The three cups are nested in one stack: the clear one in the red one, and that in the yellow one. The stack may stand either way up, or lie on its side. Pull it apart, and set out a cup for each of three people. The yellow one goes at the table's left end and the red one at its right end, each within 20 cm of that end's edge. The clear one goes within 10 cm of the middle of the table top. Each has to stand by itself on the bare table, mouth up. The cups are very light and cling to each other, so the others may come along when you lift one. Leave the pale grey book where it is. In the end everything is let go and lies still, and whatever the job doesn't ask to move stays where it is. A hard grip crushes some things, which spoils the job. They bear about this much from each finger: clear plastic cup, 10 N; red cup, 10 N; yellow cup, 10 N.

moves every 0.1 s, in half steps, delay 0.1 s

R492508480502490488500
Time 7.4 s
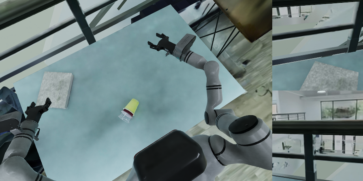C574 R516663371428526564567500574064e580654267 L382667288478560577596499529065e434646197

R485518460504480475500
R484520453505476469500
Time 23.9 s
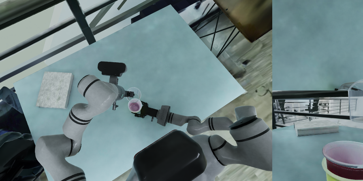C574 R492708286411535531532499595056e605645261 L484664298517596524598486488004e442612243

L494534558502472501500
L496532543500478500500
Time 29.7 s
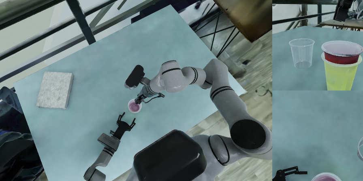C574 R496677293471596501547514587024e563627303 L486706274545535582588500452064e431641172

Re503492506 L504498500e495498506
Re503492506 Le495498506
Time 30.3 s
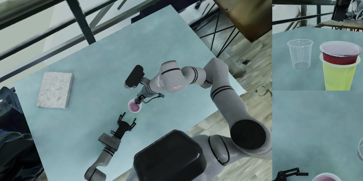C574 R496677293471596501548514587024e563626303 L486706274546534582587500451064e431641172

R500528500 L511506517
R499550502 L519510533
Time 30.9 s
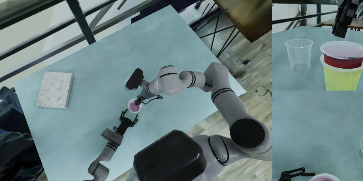C574 R496686294471596502548513587024e566630301 L490708280546534582587500451064e433645177

R499518497 L509502518
R498518499 L509502518
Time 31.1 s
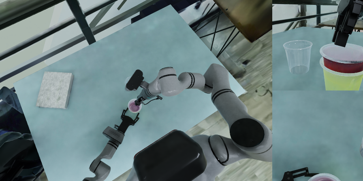C574 R496688294471596501548513587024e567632300 L491708282546534582587500451064e434646179

R501516498 L510498519
R501510498 L506500510
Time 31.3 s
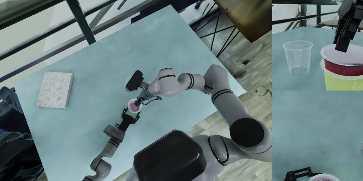C574 R496690294471596501548513587024e567632299 L492708284546534582587500451064e435646180

L504502509
L505502512
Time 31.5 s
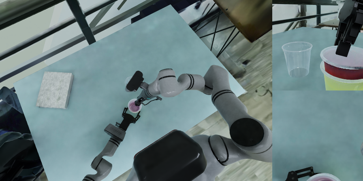C574 R496691294471596501548513587024e568633299 L492708285546534582587500451064e435647181

L508500515
L508500515
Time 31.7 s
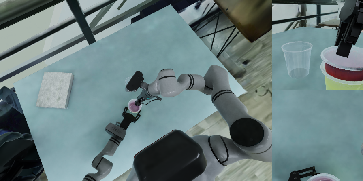C574 R496691294471596501548513587024e568633299 L493708286546534582587500451064e435647181

L504500509
R500500500498500499481 L501500503500500500489
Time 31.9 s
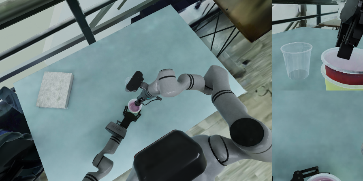C574 R496691294471596501548513587024e568633299 L494708287546534582587500451064e436647183

R500500500498500499481 L500502500500498500489
R498498499500500500490 L500502500500498500493
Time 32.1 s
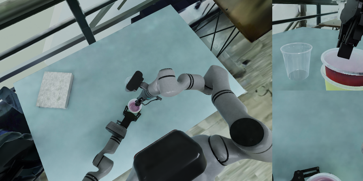C574 R496691294471596501548514587009e568633299 L494708288546534582587500451058e436648183

hold
hold
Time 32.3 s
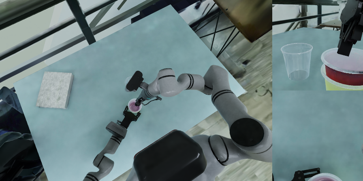C574 R496691293471596501548514587003e568633299 L494708288545534582588500452056e437648182

hold
L500502500499500502507
hold
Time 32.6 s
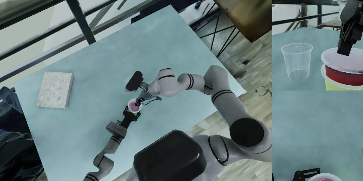C574 R496691294471596501548514587003e567633299 L494708288545534582588500452056e437648182

hold
hold
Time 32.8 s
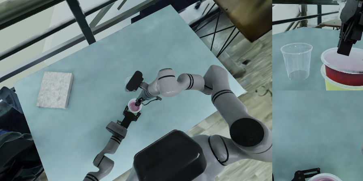C574 R496691294471596501548514587003e567633299 L494708288545534582588500452056e437648182

R500482500
R500466500
R501446503
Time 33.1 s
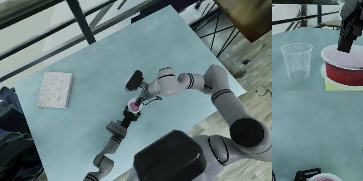C574 R496689293471596500548514586003e567632300 L494708288545534582588500452056e437648182

R501432503
R501416503
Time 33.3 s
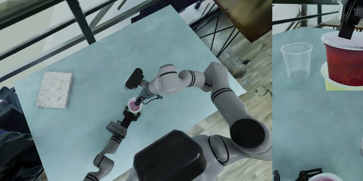C574 R496683293471596500549515586003e565629302 L494708288545534582588500452056e437648182

R502408501
R501444503
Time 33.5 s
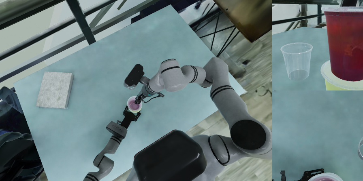C574 R496674293471596500549515586003e562624304 L494708288545534582588500452056e437648182

R501484503
R504500502
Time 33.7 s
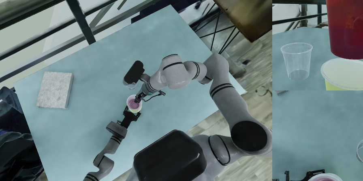C574 R496669293471596500548514587003e560621306 L494708288545534582588500452056e437648182

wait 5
R527496514500506500500
R553492528500512500500
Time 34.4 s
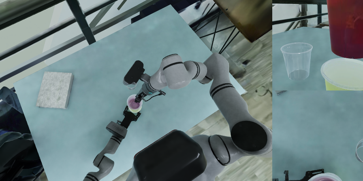C574 R497669294471596501548514586003e561621306 L494708288545534582588500452056e437648182

R549494528500512500500
R549504528500510500500e564486507 L480490487500496500500
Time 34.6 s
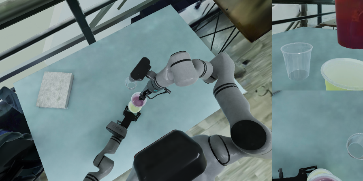C574 R502668297471596502552514584003e566620306 L494708288545534582588500452056e437648182

R558510532500512500500e580486501 L461482475500490500500
R565510539501516498500 L450476470500486500500
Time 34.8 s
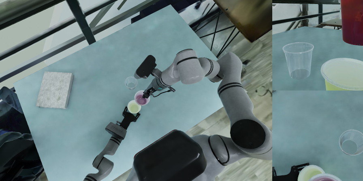C574 R507669299471596503555514582003e572620307 L491707286543535583589500454056e436647179

R538506522500510500500 L472484481501492498500
R539508520500508500500 L465492477501490498500
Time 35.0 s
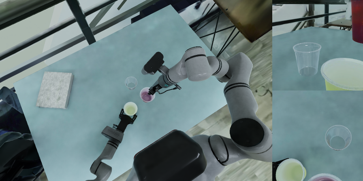C574 R513669303472596504559514579003e579619306 L487705283540535585590500457056e436646174

R551510527501510503500 L450490467503486499500
R566512534500514500500 L440492460502484501500
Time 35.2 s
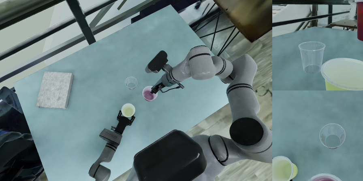C574 R517670305471596505561514578003e584620304 L483705280537535586592500461056e436644170

R543508522500510500500e549494485 L461494475500490500500
R541508521500510500500e545494483 L461492475501490498500
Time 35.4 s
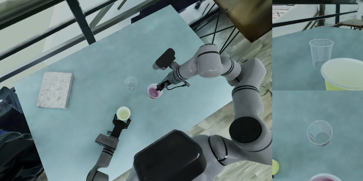C574 R523671308472596507565514575003e591620302 L478705276532535588594500466056e437643165

R551510527500512500500 L449488469503486499500
R564514533500516500500 L437494460503482499500
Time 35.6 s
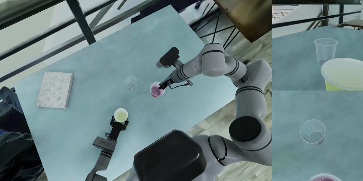C574 R527672310472596508567514573003e595620300 L473704274529535589595500469056e437641162

R543510522500510500500 L461492475503488499500
R543510522500510500500 L459494474501488498500
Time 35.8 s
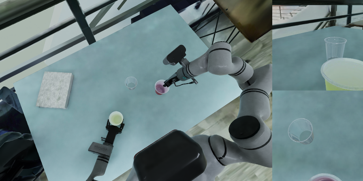C574 R533673313472596509570514570003e601620297 L468704270524535591597500475056e438639158

R550510529500512500500 L447488468503486499500e499478472
R564514533498516499500 L437494460500484500500
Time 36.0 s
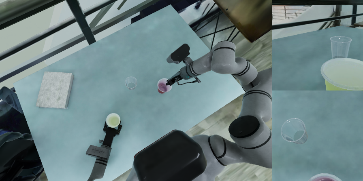C574 R537674316472596510572514567003e604620294 L464704267520535592598500479056e439638155

R542508524500510500500 L459494474501488498500
R543508522500510500500 L459492474503488499500
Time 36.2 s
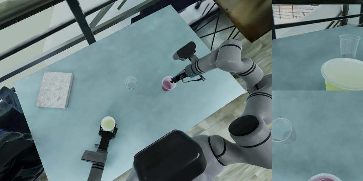C574 R543675319473596511576514564003e608620291 L458704263515535592599500484056e439635152

R552510530502512501500 L447490468503486499500
R565514532500516500500 L435494459500484500500
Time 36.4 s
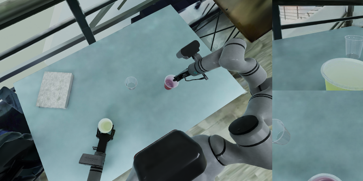C574 R548676321473596512578514562003e610620288 L454703260511535593599500488056e439634150

R543510520500510500500 L459494474502488501500
R543508522500510500500 L459494474503488499500
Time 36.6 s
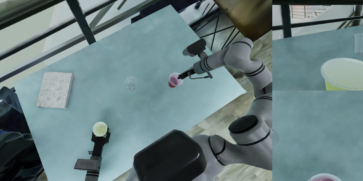C574 R554678324474596513580514558003e613620285 L448703257506535593600500493056e440632148

R551510531500512500500 L449490469503486499500
R564512533500514500500 L437492460502484501500
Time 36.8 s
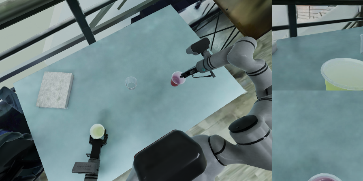C574 R558678327474596514582514555003e615620283 L444703254502535594600500498056e441631146

R541508521500510500500 L459492474503488499500
R541508521500510500500 L459492474500488500500
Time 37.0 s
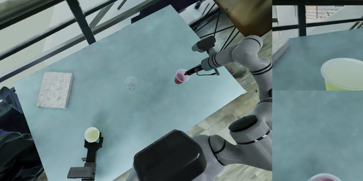C574 R564680330475596515585514551003e617620281 L438703250497535594600500503056e441629145

R552510530500512500500 L447490468503486499500
R564512533500516500500 L437492460503484499500
